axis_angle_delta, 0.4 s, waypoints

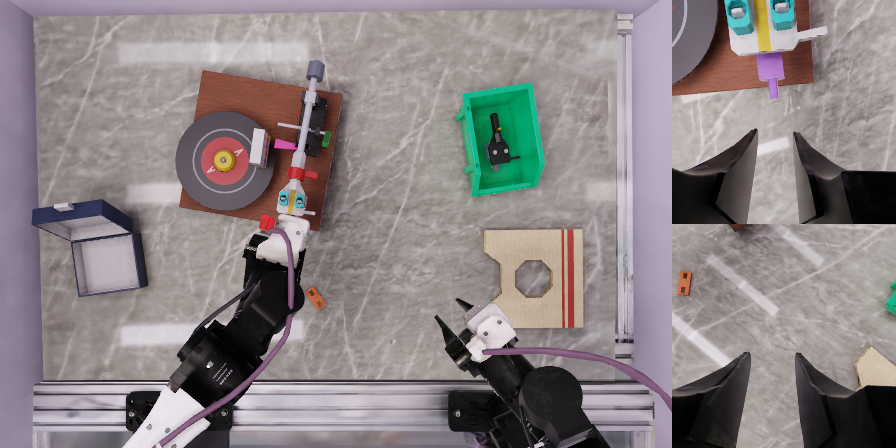R 224 -166 191, 63 53 -57, 64 -77 0, 37. L 310 92 137, 65 -17 -74, -27 -96 -2, 29. Camera 359 1 856, 0 1 -100, 0 -100 -1

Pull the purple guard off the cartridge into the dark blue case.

right position: 0.0 0.0 0.0; rotation: 0.05 0.62 0.78 0.2; gripper: 3.8
left position: 1.7 -0.5 -0.8; rotation: -0.23 -0.57 0.79 7.6; gripper: 2.9
